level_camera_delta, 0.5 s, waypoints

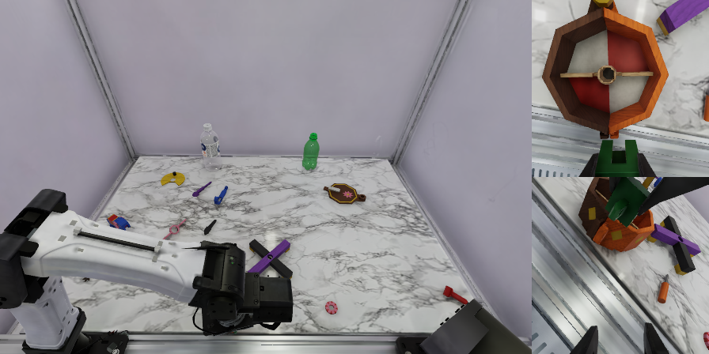R 20 605 136, -34 44 83, 66 -52 55, 30. L -62 566 224, -4 96 26, 98 -2 21, 30. Camera 659, 1 64 77, 100 -1 0

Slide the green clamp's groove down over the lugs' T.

R500500500500500500501 L491503496499500502489
